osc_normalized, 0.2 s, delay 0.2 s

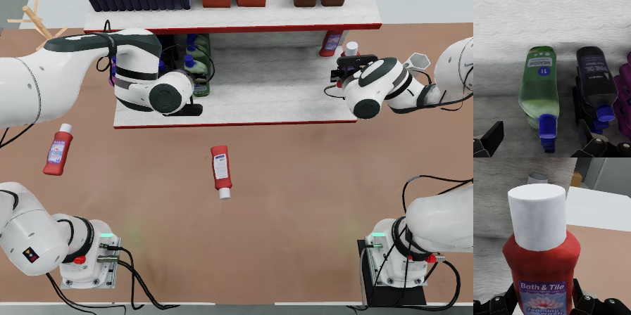R 615 -410 160, 83 -17 -53, -7 -98 21, 65. L 514 181 253, 71 2 -70, -2 100 1, 88. Camera -94 15 1044, 36 0 -93, 0 -100 0

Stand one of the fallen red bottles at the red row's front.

[0.129, 0.015, -0.017, 0.097, -0.029, 0.064, 0.44, 0.000, 0.000, 0.000, 0.000, 0.000, 0.000, -1.00]
